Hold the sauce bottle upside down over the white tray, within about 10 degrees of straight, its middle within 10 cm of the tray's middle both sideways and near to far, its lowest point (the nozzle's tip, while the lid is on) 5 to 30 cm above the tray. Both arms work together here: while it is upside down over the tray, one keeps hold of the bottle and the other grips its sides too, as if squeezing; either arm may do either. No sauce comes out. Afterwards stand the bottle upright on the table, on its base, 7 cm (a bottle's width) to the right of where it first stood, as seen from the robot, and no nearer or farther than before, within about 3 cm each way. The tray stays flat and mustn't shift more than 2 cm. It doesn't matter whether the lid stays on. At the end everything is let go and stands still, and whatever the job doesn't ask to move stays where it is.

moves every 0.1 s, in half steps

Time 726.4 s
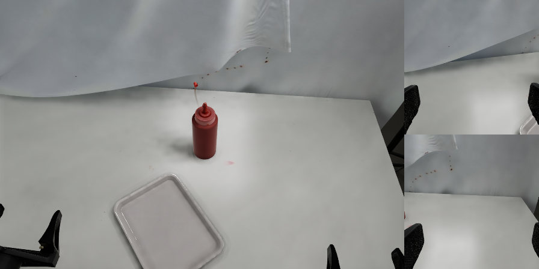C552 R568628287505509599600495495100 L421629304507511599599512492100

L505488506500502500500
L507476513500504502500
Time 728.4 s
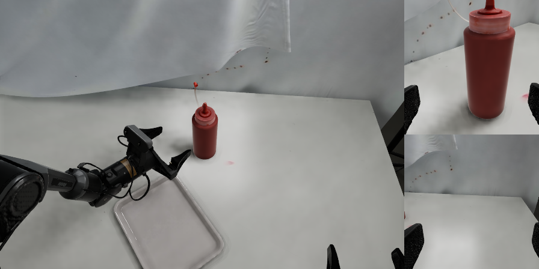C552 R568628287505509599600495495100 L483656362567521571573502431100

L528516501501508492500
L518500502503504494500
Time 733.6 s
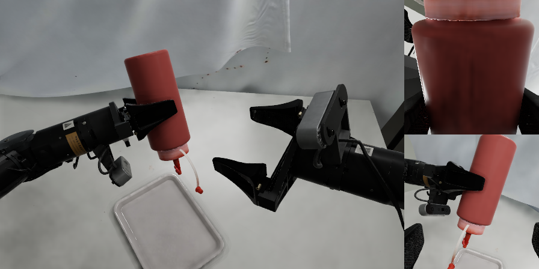C552 R510577310414523545547505588100 L487587332592495538470553579067

R441440508518462516500 L494482426597512540490
R458456504513472513500 L495484436586512533490
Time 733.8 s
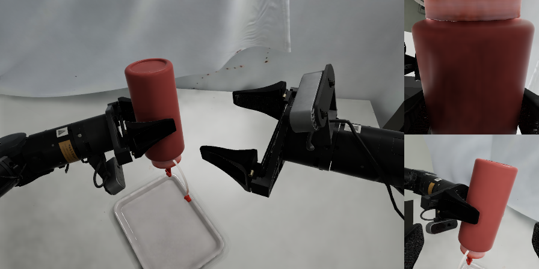C552 R506573311410519539540503592100 L487587327594498535468534589067

R476474499509484507500 L495482452565510521490
R487484495504490504500 L494480464546506513490
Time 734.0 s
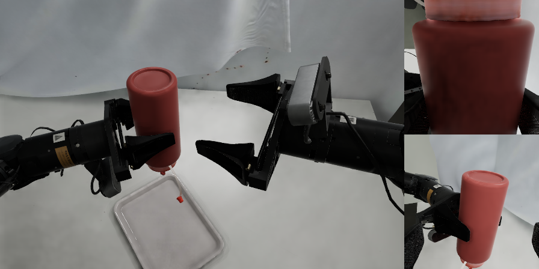C552 R504571312408515535536502593100 L487588323595501531469510595067

R491490493502494502500 L495478476528504503490
R493492495502494502500 L496474484516504498490
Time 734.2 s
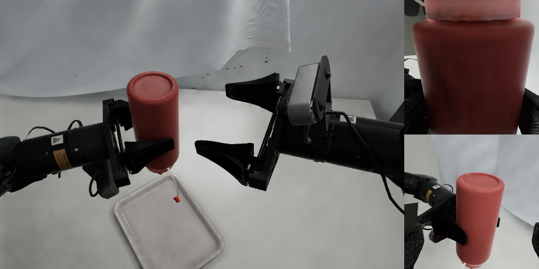C552 R504571312408515535536502593100 L487589322595502530470505595067

R494494497 L497474488512502495490
R496494496 L497472488507502493490
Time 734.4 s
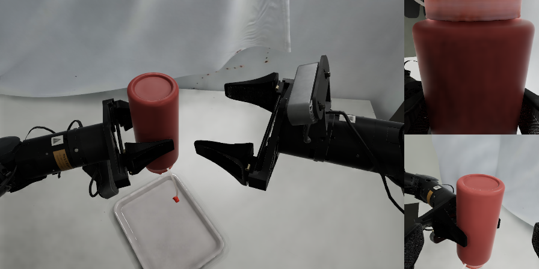C552 R504571312407515534535501594100 L487589322595502530470504595067

R496496496 L497470488507502493490
R498496496 L497470490507502493490
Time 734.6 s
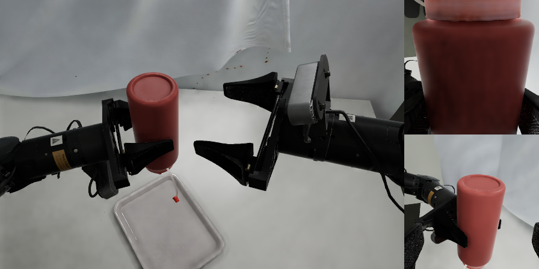C552 R503570311407515533534501594100 L487589322595502530470503595067

L497474492507502493490
L499480494506502495490
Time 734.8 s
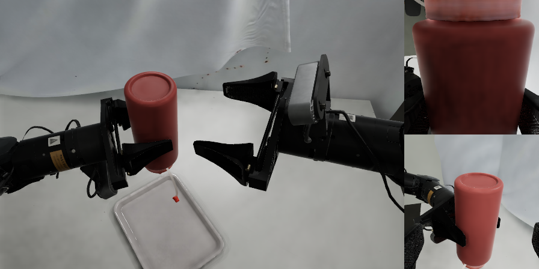C552 R503570311407514533534501594100 L487587321596501529471502596067

L500486498
L500490500
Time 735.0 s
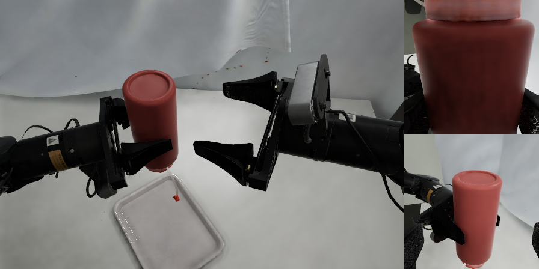C552 R503570311407514533533501594100 L487586320596499529471501596067

L500496502
hold
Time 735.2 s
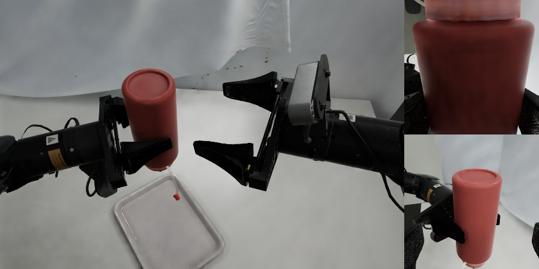C552 R503570311407514533533501594100 L487586321596499529471501596067

hold
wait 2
R487502505
